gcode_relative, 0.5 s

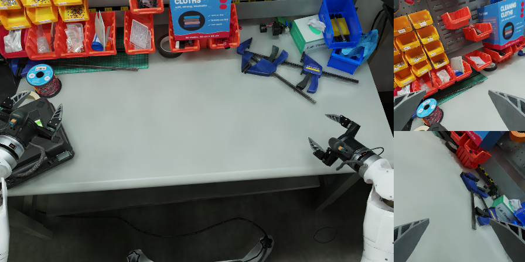R 491 -410 105, 83 36 -42, 55 -57 61, 84. L 575 381 285, 90 -34 -27, -41 -86 -29, 83. Camera 15 8 1124, 45 -3 -89, -11 -99 -2

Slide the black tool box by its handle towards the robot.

T2 G91 G1 X-60.2 Y42.0 Z-80.7 A25.0 B21.8 C-5.0 S83.1
